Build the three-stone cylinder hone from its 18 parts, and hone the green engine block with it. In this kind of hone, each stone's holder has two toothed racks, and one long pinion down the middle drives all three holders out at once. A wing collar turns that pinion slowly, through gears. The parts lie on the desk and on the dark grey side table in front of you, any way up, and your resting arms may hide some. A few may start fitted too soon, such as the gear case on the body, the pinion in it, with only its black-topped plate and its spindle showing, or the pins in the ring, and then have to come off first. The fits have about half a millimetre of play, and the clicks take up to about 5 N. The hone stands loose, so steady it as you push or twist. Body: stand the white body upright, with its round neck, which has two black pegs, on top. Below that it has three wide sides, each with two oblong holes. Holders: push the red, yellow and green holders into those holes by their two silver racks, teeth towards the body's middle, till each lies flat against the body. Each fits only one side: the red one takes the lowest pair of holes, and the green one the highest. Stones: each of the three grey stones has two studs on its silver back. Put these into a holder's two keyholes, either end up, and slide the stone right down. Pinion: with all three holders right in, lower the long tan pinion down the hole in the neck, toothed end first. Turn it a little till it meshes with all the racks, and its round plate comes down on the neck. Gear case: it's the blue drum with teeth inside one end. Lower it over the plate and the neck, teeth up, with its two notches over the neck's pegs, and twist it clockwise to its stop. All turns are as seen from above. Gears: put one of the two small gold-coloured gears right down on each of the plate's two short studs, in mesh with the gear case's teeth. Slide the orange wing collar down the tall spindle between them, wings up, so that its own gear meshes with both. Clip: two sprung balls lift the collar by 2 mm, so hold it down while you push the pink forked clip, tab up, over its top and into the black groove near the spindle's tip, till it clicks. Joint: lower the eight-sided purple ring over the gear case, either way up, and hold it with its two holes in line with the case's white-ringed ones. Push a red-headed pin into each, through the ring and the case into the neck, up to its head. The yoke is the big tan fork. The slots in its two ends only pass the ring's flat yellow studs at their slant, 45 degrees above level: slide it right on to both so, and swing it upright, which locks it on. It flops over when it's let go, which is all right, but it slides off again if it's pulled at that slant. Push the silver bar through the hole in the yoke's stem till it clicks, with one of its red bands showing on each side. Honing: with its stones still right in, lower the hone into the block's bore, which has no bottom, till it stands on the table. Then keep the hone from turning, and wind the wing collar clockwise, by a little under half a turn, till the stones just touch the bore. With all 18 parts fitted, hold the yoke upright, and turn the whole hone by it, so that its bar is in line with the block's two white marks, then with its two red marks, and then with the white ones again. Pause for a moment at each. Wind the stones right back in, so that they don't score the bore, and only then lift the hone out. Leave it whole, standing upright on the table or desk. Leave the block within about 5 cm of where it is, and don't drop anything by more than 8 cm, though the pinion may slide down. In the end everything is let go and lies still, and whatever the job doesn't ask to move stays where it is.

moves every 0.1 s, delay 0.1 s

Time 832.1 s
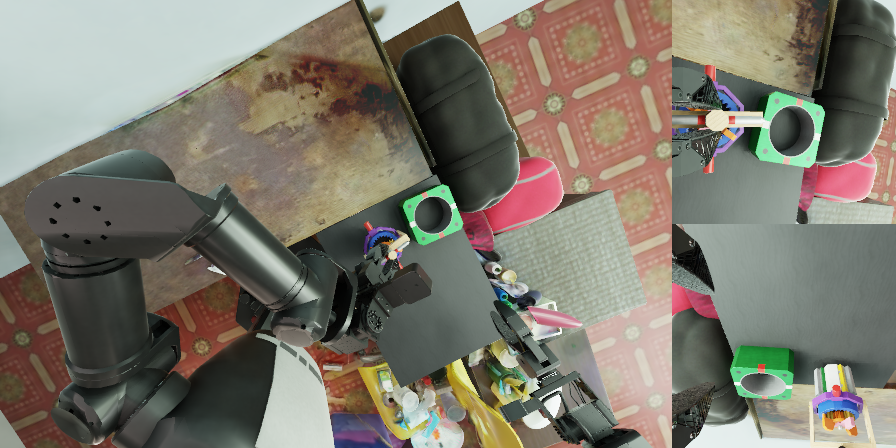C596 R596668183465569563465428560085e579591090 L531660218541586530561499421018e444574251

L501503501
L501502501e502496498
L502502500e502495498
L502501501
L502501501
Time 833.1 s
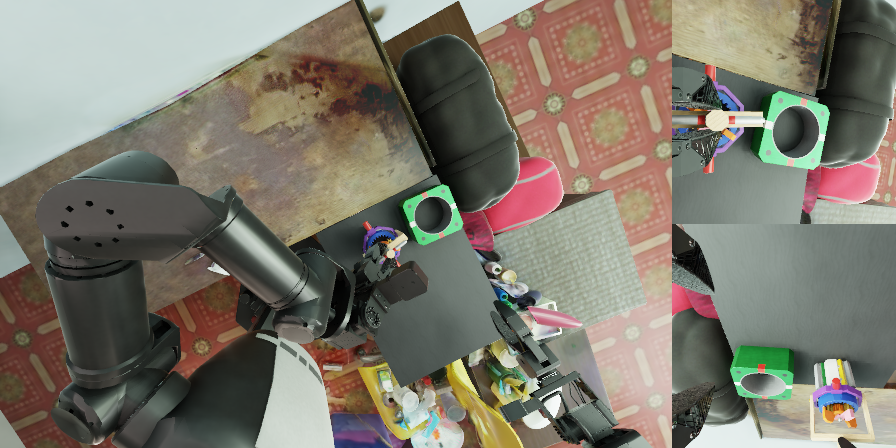C596 R596668183465569563465428560085e579591090 L531663218541586530561499421018e445574251

L502501501
L502501500
L502501500
L501502500
L501502500
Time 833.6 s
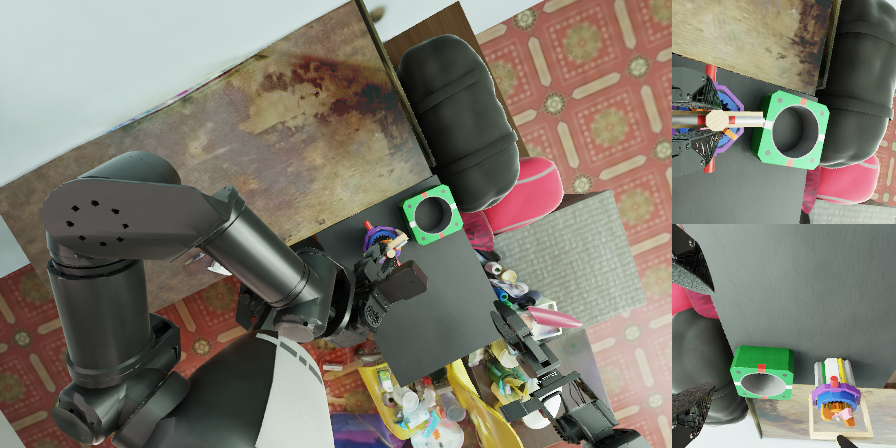C596 R596668183465569563465428560085e579591090 L531664218541586530561498421018e446575251

L501502500
hold
hold
hold
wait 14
L497500504494500495490
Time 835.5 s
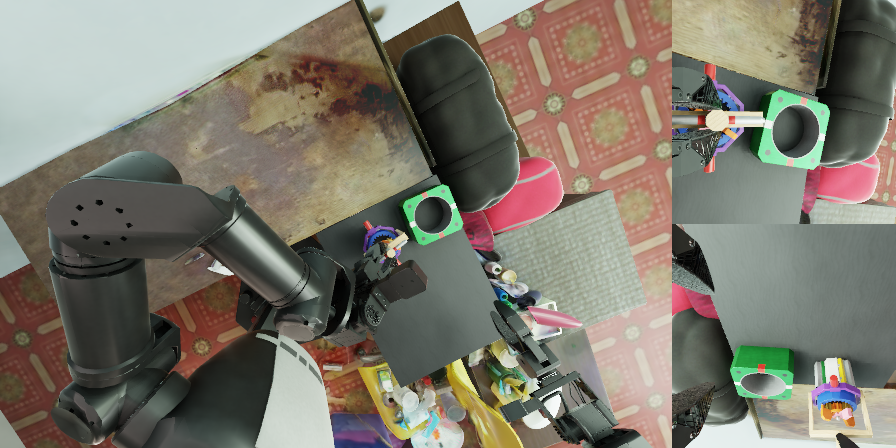C596 R596668183465569563465428560085e579591090 L532665218542586530561498421018e444576252

L494500508488500491490
L489503510486500490490
L489504509486500490490
L489505509485500490490
L489505509485500490490
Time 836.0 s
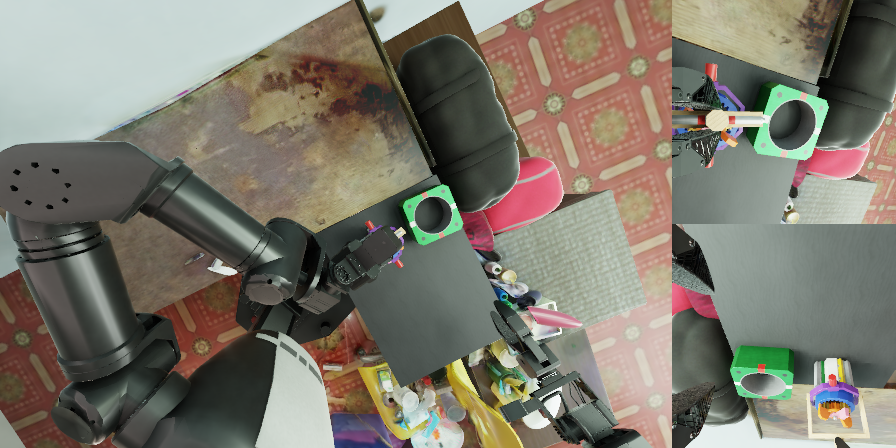C596 R596668183465569563465428560085e579591090 L530665222556582512558471424018e425581257

L489506509485499490490
L490507509486499490490
L491508510486499490490
L492508509486500490490
L494506505491500494490e483504496
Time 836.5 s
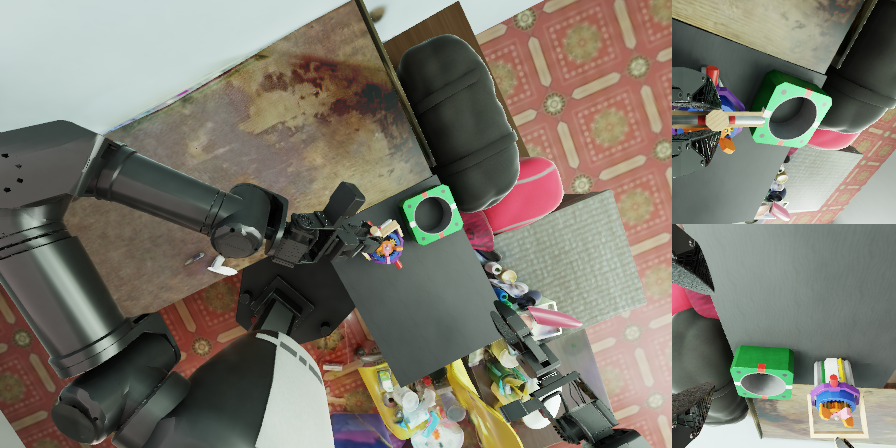C596 R596668183465569563465428560085e579591090 L526668226571569492549442435018e404590256

L494506505492499495490e488503497
L496504504491500493490
L495506505491500494490
L496506504492500495490
L496505504492500495490
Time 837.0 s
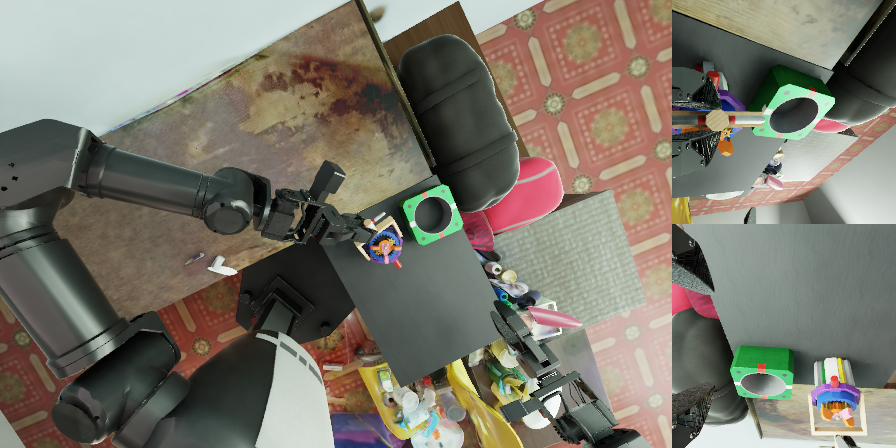C596 R596668183465569563465428560085e579591090 L524670229579558481541427445018e397593254

L496505503492499495490
L497505503493499495490
L498504502494500495490
L498504502495500496490
L498504502495500497490
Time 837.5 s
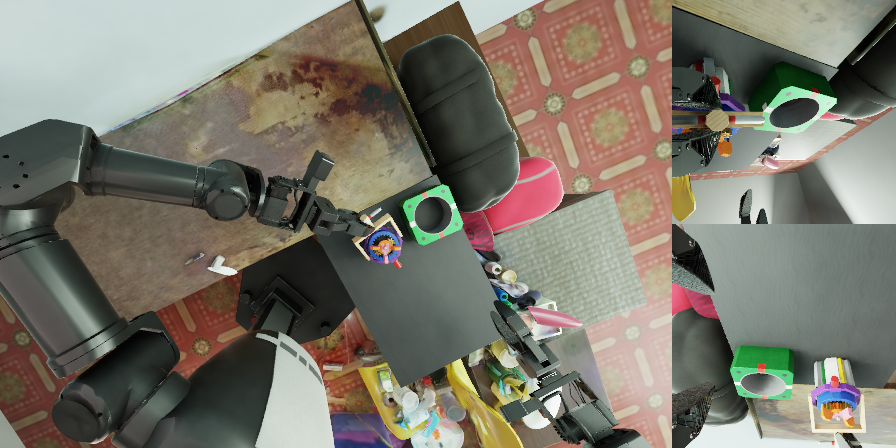C596 R596668183465569563465428560085e579591090 L523672230584548475534418455018e394596254

L498503501495500497490
L499503501496500497490
L499503501496500497490
L499502500497500498490
L499502500497500499490
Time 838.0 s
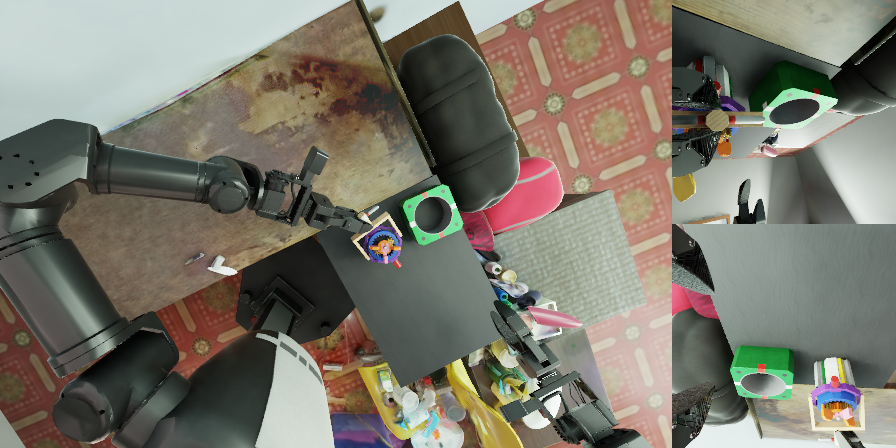C596 R596668183465569563465428560085e579591090 L522674231586541472529413461018e394598254

L500502500497500498490
L500502500497500498490
L500502500497500498490
L500502500497500498490
L500502500497500498490
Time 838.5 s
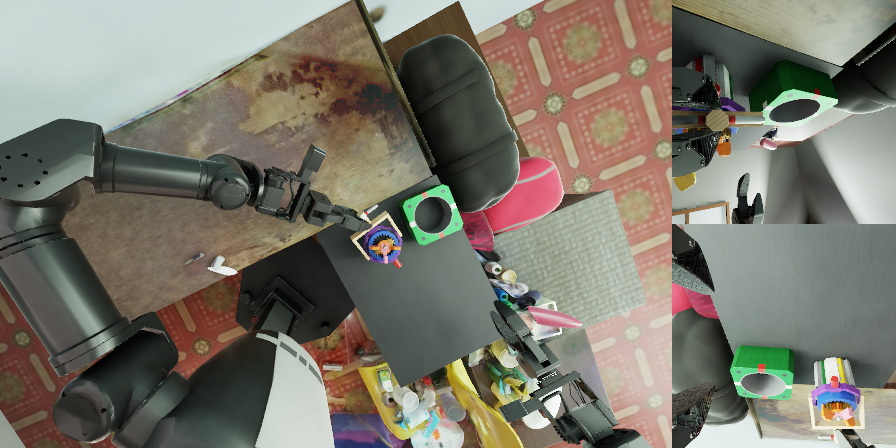C596 R596668183465569563465428560085e579591090 L522675232588537470526410465018e395599254

L500502500497500499490
L500502500497500499490
L500502500497500498490
L500502500497500498490
L500502500497500498490
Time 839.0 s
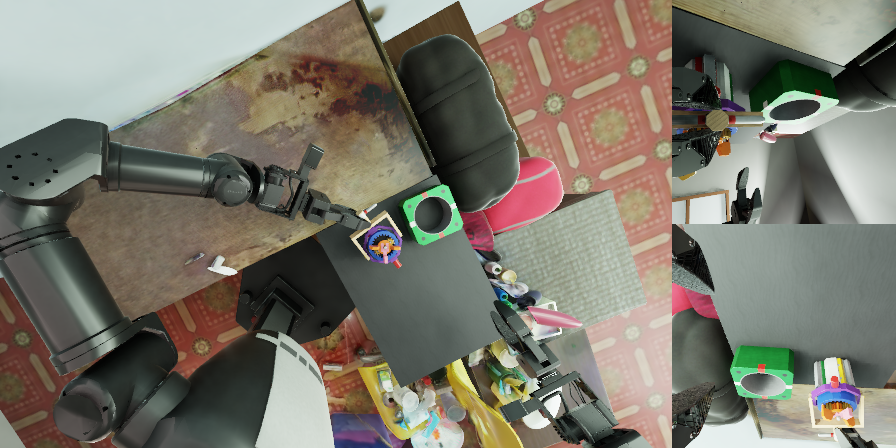C596 R596668183465569563465428560085e579591090 L521676232589533468523408469018e396600254

hold
hold
hold
hold
L500500499499500500518
L500500499500500500518
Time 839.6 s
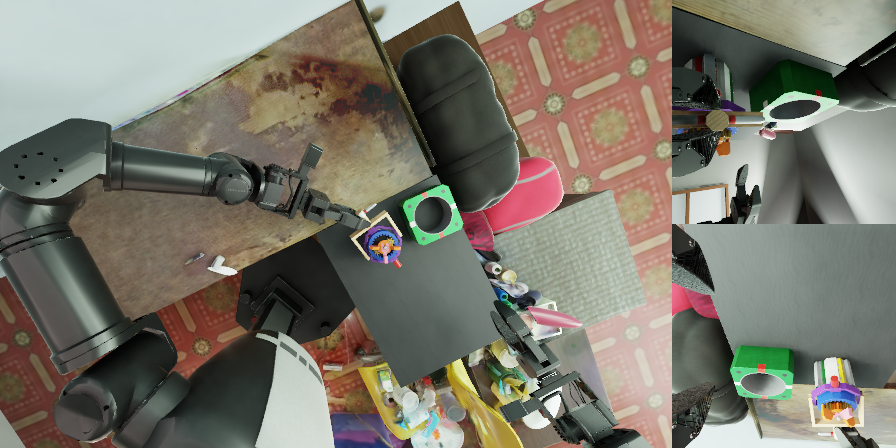C596 R596668183465569563465428560085e579591090 L521676232589531467521407471018e397601254

L500499499500500500515
L500500499500500500506
hold
hold
hold
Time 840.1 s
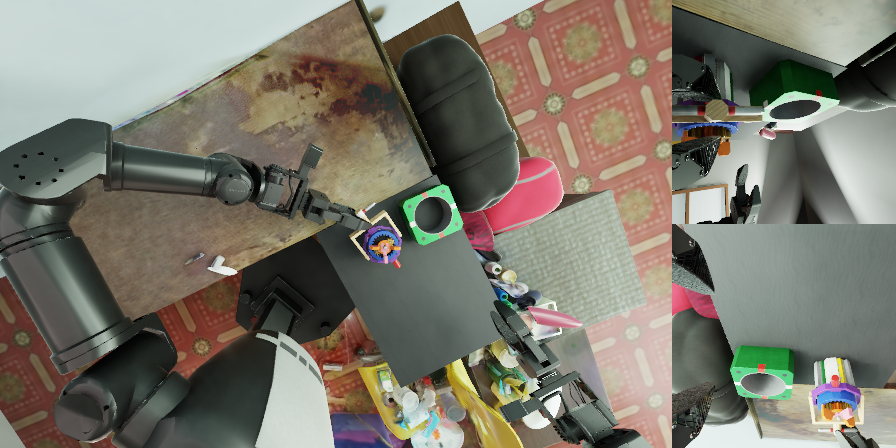C596 R596668183465569563465428560085e579591090 L521676232589531468522407471034e396601254

hold
L496498501
L492497502
L489496505
L487496505
L492497504
L492497503
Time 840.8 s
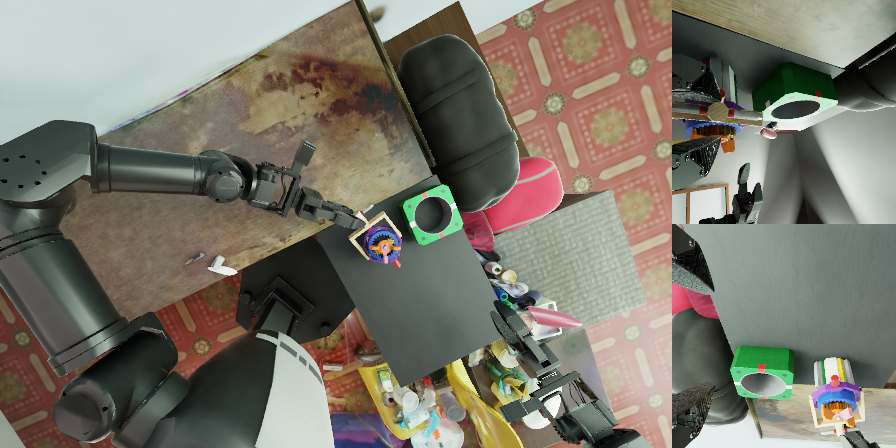C596 R596668183465569563465428560085e579591090 L517675233590531468522407471034e392600252

L488496504
L489497504
L490496504
L488496504
L490496505
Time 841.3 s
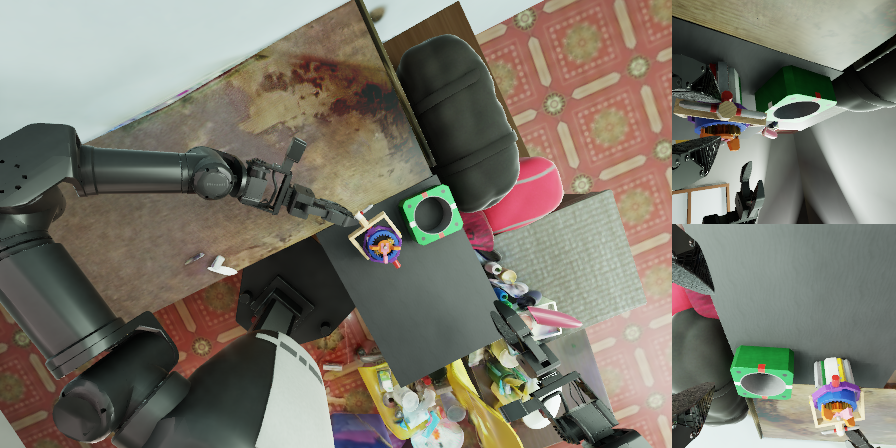C596 R596668183465569563465428560085e579591090 L512673235589531467522407471034e387600250

L491495504
L490492504
L489491505
L492493504
L493492504
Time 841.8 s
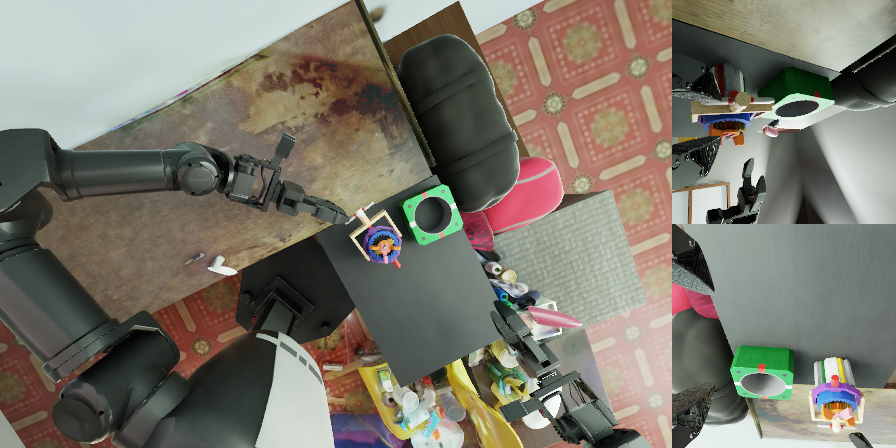C596 R596668183465569563465428560085e579591090 L507670237589531467522407471034e381599247

L493489503
L493487504
L493486504
L492487504
L495490504
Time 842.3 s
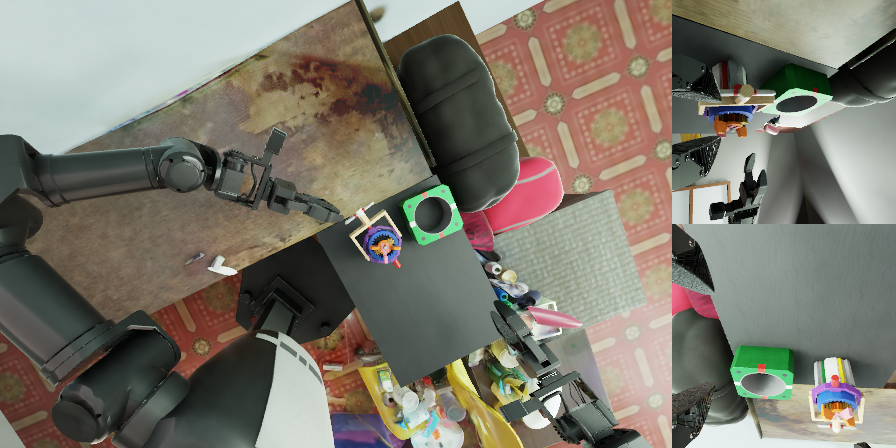C596 R596668183465569563465428560085e579591090 L503665238589531467522407471034e376599244

L495490503
L494488503
L494486504
L496489503
L499495501
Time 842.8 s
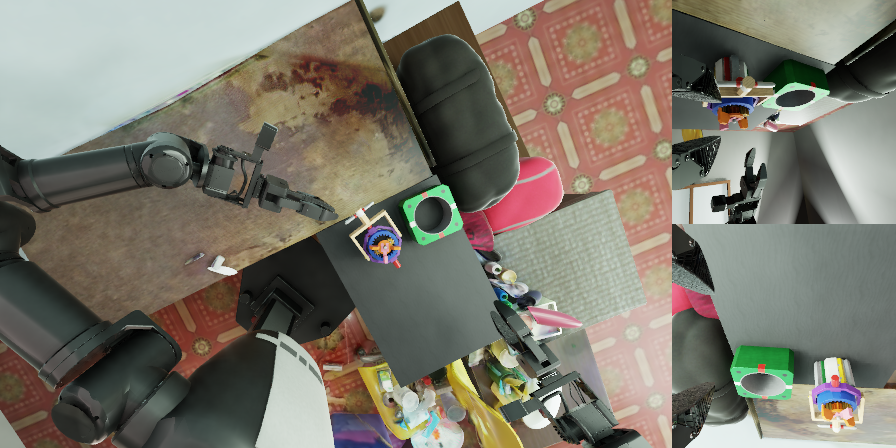C596 R596668183465569563465428560085e579591090 L500660239589531467522407471034e372600241

hold
hold
hold
hold
hold
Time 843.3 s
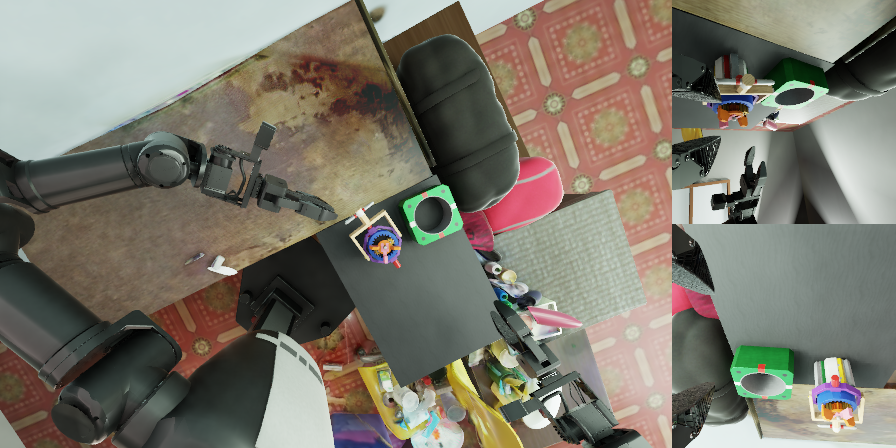C596 R596668183465569563465428560085e579591090 L500659239589531468521407471034e371600240

hold
hold
hold
hold
hold
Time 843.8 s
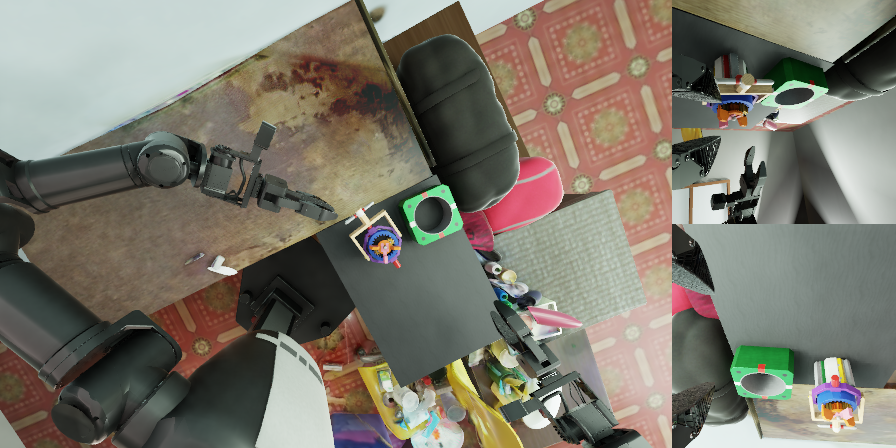C596 R596668183465569563465428560085e579591090 L500659239590531468521407471034e371600240

hold
hold
hold
hold
hold
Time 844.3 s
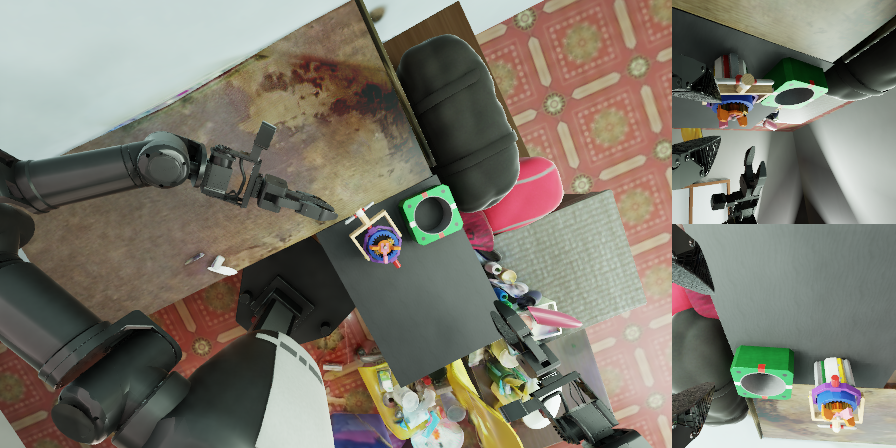C596 R596668183465569563465428560085e579591090 L500659239590531468521407471034e371600240

done
